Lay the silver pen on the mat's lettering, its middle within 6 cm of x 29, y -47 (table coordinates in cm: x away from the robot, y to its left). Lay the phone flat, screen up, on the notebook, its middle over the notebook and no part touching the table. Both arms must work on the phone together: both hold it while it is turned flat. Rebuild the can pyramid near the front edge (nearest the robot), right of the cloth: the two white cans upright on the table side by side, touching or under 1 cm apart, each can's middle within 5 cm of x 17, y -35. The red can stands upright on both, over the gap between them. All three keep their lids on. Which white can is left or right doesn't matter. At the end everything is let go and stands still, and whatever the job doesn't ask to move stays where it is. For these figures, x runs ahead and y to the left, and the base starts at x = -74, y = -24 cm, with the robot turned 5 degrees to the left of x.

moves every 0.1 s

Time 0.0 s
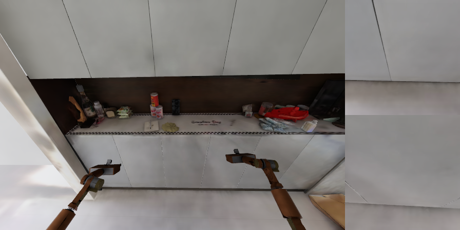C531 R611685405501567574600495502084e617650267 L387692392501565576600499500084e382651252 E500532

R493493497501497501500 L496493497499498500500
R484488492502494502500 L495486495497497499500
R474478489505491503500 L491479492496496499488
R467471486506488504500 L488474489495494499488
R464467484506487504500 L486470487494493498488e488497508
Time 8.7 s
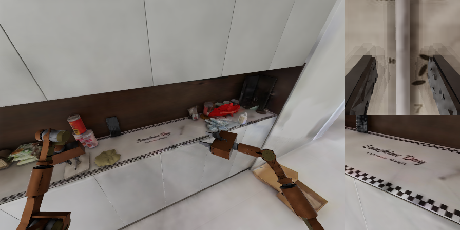C531 R536616380421517560560500580084e627649273 L347649367483595527585500553028e365643292 E500532

L500505500
hold
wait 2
L500502501
L499504501501499500500
L499503501
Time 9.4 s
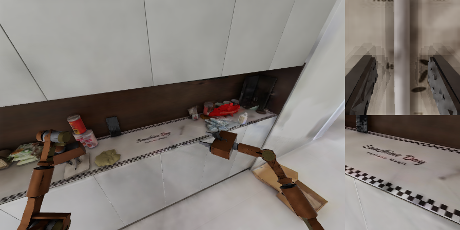C531 R536616380421517560560500580084e627649273 L347650367483595527585500553028e365644291 E500532

L499504500
L500504500
L500503500
L500503500
L500504500
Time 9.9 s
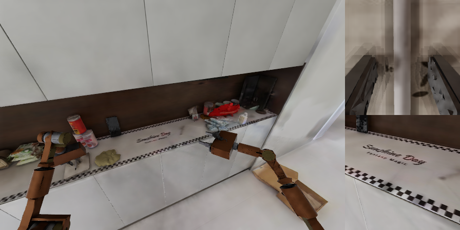C531 R536616380421517560560500580084e627649273 L347652368483595528585500553028e366644290 E500532

L500503500
L500503500
L500500500
L500500500
L500501500
L500499499
L501499499
hold
L500500500500500500495
L500500500500500500495
L500500500500500500493
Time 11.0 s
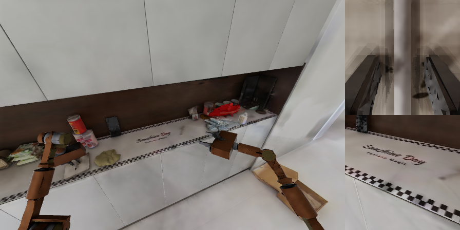C531 R536616380421517560560500580084e627649273 L347652368483594528584500554022e366644290 E500532

L500500500500500500493
L500500500500500500493
L500500500500500500493
L500500500500500500494
L500500500500500500495
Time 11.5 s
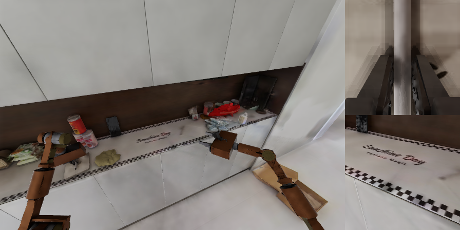C531 R536616380421517560560500580084e627649273 L347652368483594528584500554009e366644290 E500532

L500500500500500500495
L500500500500500500495
L500500500500500500495
L500500500500500500495
L500500500500500500507
L500494500
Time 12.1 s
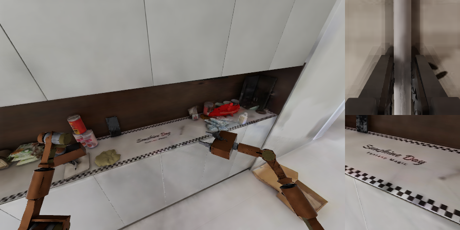C531 R536616380421517560560500580084e627649273 L347652367483595528584500554008e366644291 E500532

L500488500
L519480502
L538473504
L545471506
L545471507
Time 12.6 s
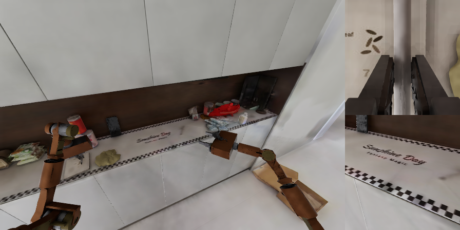C531 R536616380421517560560500580084e627649273 L362640369483595527584500554008e373641300 E500532

L525484504
L506496502
L500500500
hold
hold
L505500505500502500500e501499502
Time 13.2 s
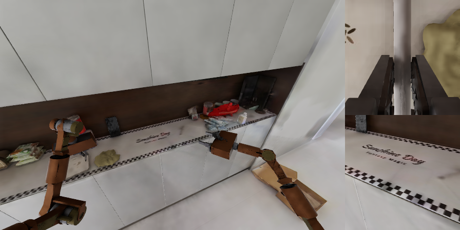C531 R536616380421517560560500580084e627649273 L366637370483595528585500553008e377638305 E500532

L520500520500507500500e504495508
L540499538501514501500e508490517
L560500551502519501500e511485523
L579502558502523501500e515479529
L590505558501524501500e518474533
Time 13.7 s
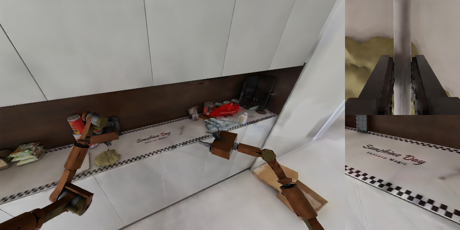C531 R536616380421517560560500580084e627649273 L396639394491594533597501523008e382631315 E500532

L597509553499524500500e520470535
L597512546498523500500e522466535
L592514539499520500500e523464533
L580517532498515500500e522463529
L565515529499511500500e521462527
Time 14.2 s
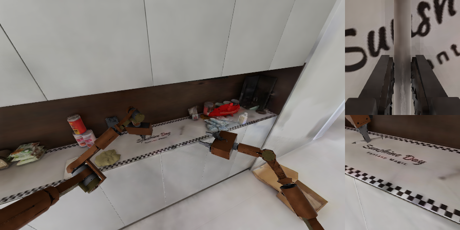C532 R541614376421517559560500580084e633646270 L449645411503595531599500488008e399611327 E500532

L550513527500508500500e520464523
L535510524500504500500e518468518
L523506522e516472514
L513502518e511480510
L507500511e506488506
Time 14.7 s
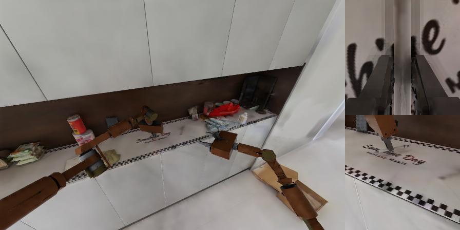C532 R541614376421517559560500580084e633646270 L463649422505595531598500483008e407597335 E500532

L502500504e501496502
hold
hold
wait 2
L500504500
L501507500501500499500
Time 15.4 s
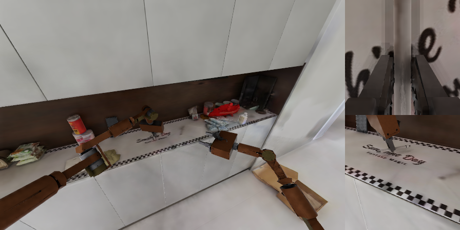C532 R541614376421517559560500580084e633646270 L464650423506595531598500483008e408596336 E500532

L500508501
L499509500
L500505500
hold
L500500500500500500520
